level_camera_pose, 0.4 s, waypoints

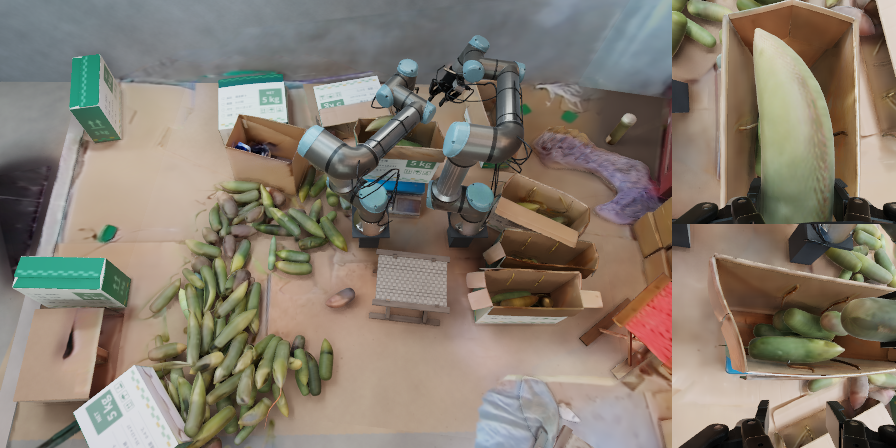R 425 1570 1383, -40 91 -11, -92 -39 7, 50. L 266 1602 1298, 0 100 -1, 4 1 100, 57. Camera 2039, 0 89 45, 100 0 0
R606892596460591489408461507050 L567900575500600499504501600057

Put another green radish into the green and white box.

L577917576500599515504485599017
